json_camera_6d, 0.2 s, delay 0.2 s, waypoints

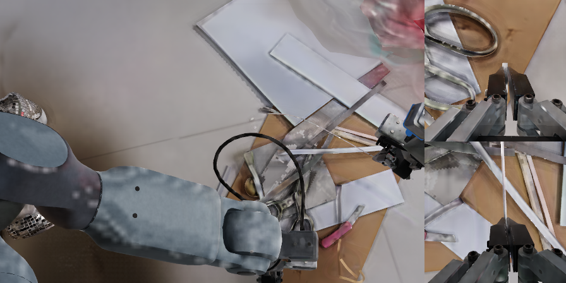R 306 31 1158, -31 11 95, 52 -81 27, 3. L 120 222 1129, 24 30 92, -3 95 -30, 5. Camera 1183, 0 -31 -95
{"right": {"position": [0.306, 0.031, 1.158], "rotation": [-0.800, -0.569, -0.189, 0.516, -0.814, 0.265], "gripper": 0.003}, "left": {"position": [0.120, 0.222, 1.129], "rotation": [0.970, -0.042, -0.239, -0.033, 0.953, -0.301], "gripper": 0.005}}

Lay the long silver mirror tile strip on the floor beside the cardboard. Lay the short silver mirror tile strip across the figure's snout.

{"right": {"position": [0.268, 0.035, 1.136], "rotation": [-0.718, -0.676, -0.168, 0.638, -0.735, 0.231], "gripper": 0.000}, "left": {"position": [0.080, 0.210, 1.106], "rotation": [0.970, -0.057, -0.236, -0.019, 0.951, -0.310], "gripper": 0.000}}
